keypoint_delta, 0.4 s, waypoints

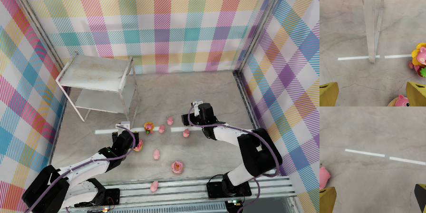R 178 895 552, -26 64 72, 95 6 30, 88. L -166 880 431, 1 57 82, 100 -1 -1, 71. Camera 977, 0 83 56, 100 0 0

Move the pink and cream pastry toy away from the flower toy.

R346443488533572411518560427 L618503409479514492505509489
